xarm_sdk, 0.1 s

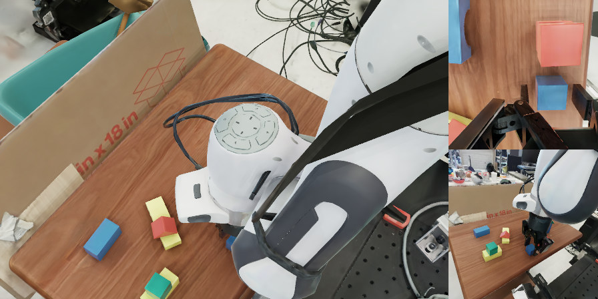R 465 76 23, 1 0 -100, -100 0 -1, 53. Camera 291 331 836, 32 -40 -86, -78 -62 0
arm.set_servo_cartesian([465.0, 75.9, 22.7, -179.7, 0.1, -90.1])
arm.set_gripper_position(509)

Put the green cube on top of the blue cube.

arm.set_servo_cartesian([458.4, 87.7, 66.7, -180.8, -0.2, -89.3])
arm.set_gripper_position(503)
